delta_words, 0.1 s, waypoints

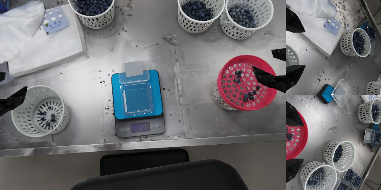R 342 633 235, -35 73 59, 76 -14 63, 66. L -365 650 177, 26 73 64, 84 16 -52, 66. Camera 919, 0 98 22, 100 0 0

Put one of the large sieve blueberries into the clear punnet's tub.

R right 12 down 15 near 3 tipnear 4 ccw 10 tipright 7 close 22 L left 9 down 19 near 12 tipnear 6 cw 10 tipleft 6 close 23
